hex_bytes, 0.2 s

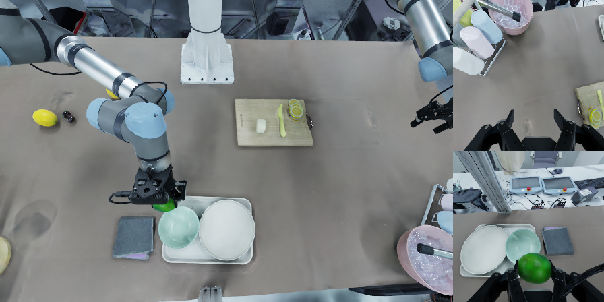R -148 655 118, 0 91 -41, -100 0 1, 64. L 714 590 372, -13 99 -8, -98 -12 18, 87. Camera 808, 5 91 42, 100 -6 0

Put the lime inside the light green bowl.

7DB7BA9DC7FE8037F8BBA800800800800800800000
